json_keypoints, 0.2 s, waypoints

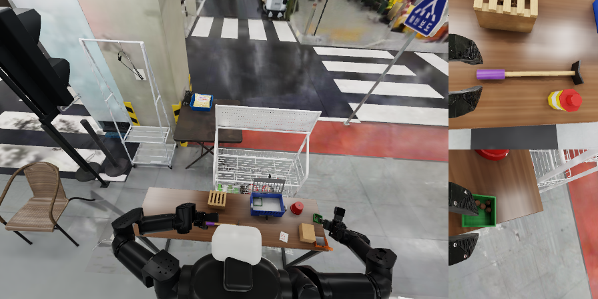R 408 -639 58, 53 -17 -83, -31 -95 0, 27. L 347 140 88, 19 -26 -95, -98 0 -20, 33. Camera -51 58 1303, 64 0 -77, 4 -100 3
{"right": {"points": [344.3, -617.9, 157.0, 415.7, -616.6, 57.8, 401.1, -660.8, 57.6]}, "left": {"points": [323.5, 171.4, 201.2, 320.9, 140.4, 82.3, 372.9, 140.3, 93.1]}}

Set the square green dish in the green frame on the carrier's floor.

{"right": {"points": [345.3, -619.7, 149.4, 416.0, -618.8, 49.7, 401.5, -662.6, 49.7]}, "left": {"points": [323.6, 171.2, 201.3, 320.3, 140.4, 82.2, 373.5, 140.2, 93.1]}}
